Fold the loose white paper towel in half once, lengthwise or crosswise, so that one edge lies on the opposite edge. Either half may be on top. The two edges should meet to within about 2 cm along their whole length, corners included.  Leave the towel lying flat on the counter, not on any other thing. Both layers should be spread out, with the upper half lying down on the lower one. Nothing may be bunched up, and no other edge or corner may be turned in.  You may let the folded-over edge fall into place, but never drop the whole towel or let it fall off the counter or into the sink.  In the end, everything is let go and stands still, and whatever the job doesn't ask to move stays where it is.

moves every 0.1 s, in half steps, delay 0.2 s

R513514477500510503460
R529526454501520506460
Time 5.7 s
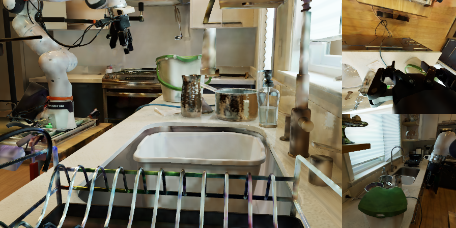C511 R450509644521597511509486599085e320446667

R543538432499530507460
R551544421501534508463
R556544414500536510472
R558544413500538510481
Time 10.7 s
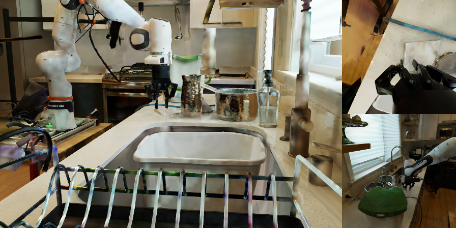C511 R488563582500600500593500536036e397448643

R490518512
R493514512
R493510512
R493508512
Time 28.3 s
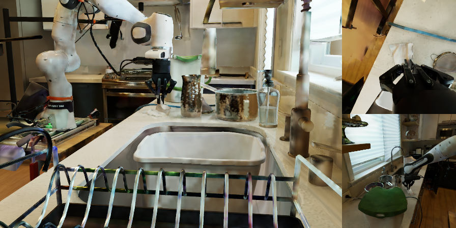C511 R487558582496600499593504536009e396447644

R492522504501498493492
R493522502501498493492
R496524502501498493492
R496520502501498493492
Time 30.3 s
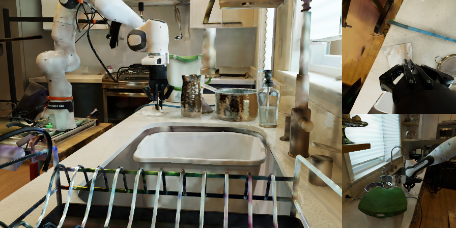C511 R486563583500600499593500536009e395446644

R503474503
R507446503
R515424507
R523406506
R532410505
R536426503
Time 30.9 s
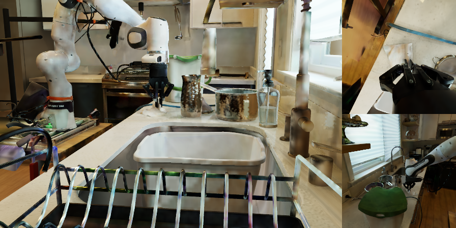C511 R486558585500600501593500537009e394445645

R528450497
R521466494
R516476490
R513478487
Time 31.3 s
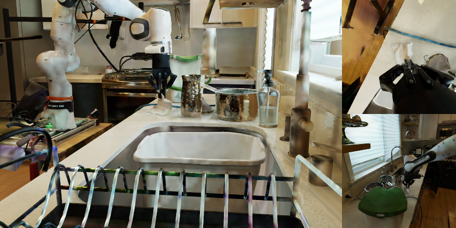C511 R489552586501600501592499538009e393444646

R513478487
R513478487
R512482489
R509490489
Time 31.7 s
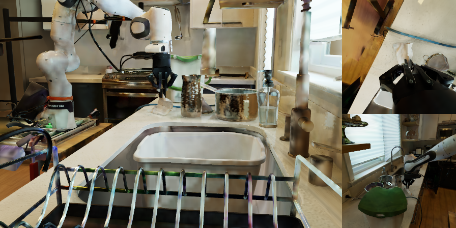C511 R490550586500600501593499537009e393445646

R505498491
R502504494
R500506497
hold
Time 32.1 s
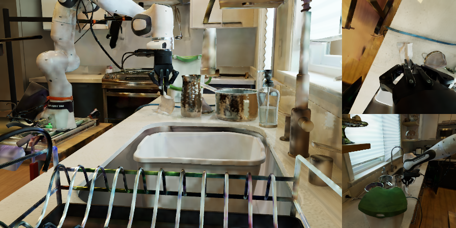C511 R491549585500600500593500536009e393445646

hold
hold
hold
hold
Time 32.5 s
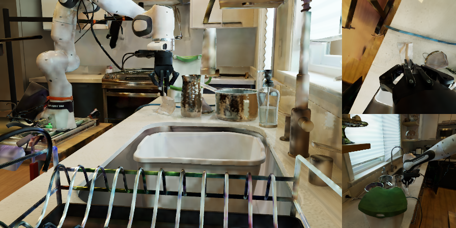C511 R491549585499600500593501536009e394445645

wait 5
R493514499
R487532497
R479546494
R478554492
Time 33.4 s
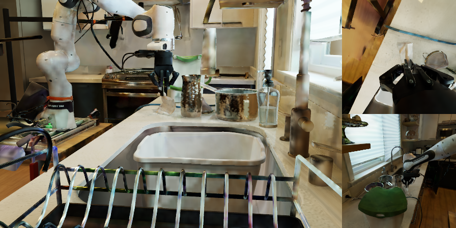C511 R490550585499600500593501536009e394445645

R478554492
R487540494
R491536495
R495532496
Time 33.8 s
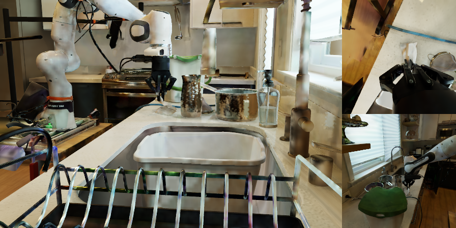C511 R487556584498600500594502535009e394445645

R495532496
R495532496
R495532496
R495532496
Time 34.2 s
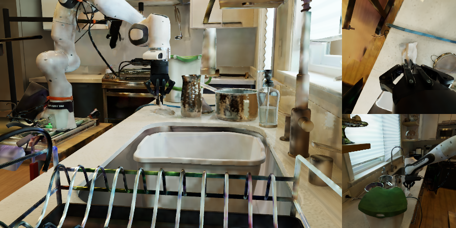C511 R486559583498600500594502535009e395446644

R497530497
R498524499
R500518497
R501514498
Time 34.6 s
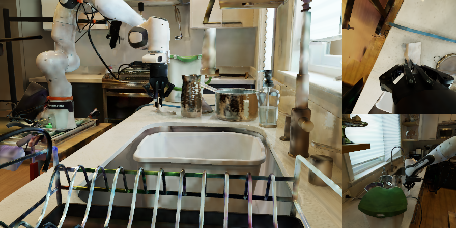C511 R485562583498600499594502535009e395446644

R501512498
R501512498
R501512498
R500512500
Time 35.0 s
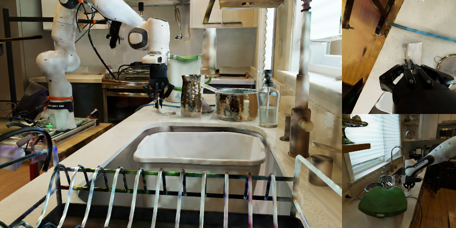C511 R486562583498600499594502535009e395446644

R500510500
R499508502
R499508502
R499506502
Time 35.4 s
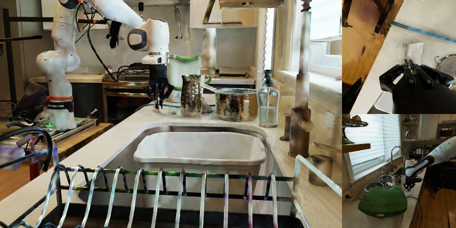C511 R486563583500600499593501537009e395446644

R499506502
R499506502
R499504502
R499504502
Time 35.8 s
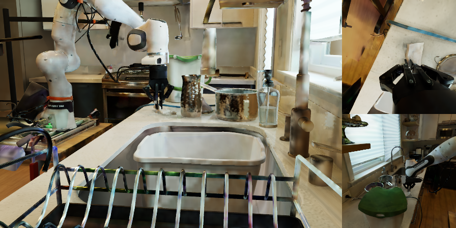C511 R486563583500600500593500536009e395446644

hold
hold
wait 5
R494490498500500500540
R488478496500500500540
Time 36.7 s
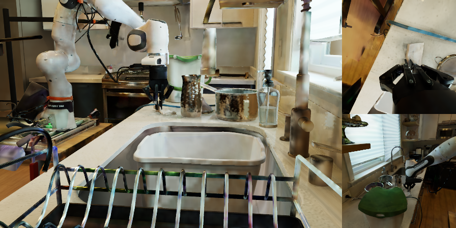C511 R486563583500600500593500536009e396446644

R476440491500500500540
R465402489502498501540
R447364486502498501540
R434334480500498500540
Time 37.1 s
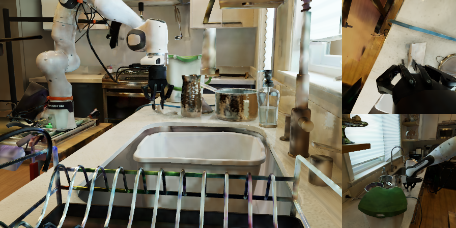C511 R484562582499600500593501536037e393445644

R445362482498498499540
R432374476497500500532
R416388470497500500523
R428416475496498502515
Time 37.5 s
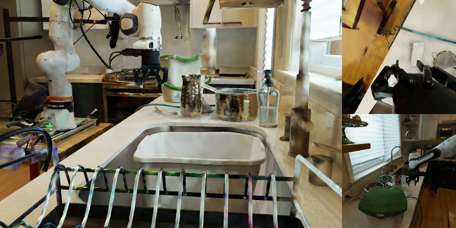C511 R477544579500600501593499536070e385441647

R447438483496498502507
R467458496
R479470501
R483474499
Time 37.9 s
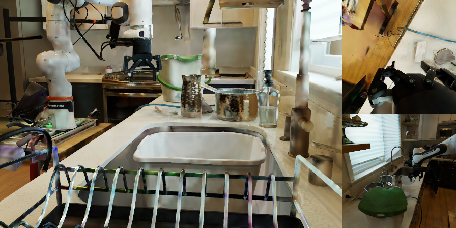C511 R470537576501600501593499536085e379439648

R483472499
R487472500
R492478501
R494486501
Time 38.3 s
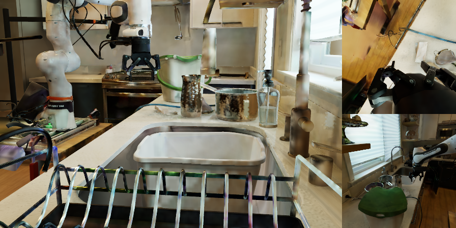C511 R469536576499600500593500537085e378439648

R497496500
hold
R501506498
R503506500
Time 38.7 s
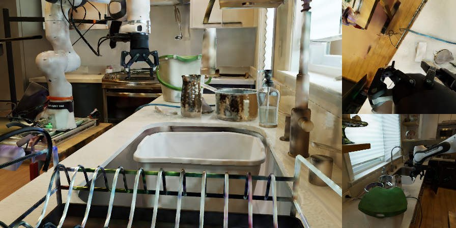C511 R468533576500600500593500538085e376438649

R504504498
R504504498
R503502497
R504502495
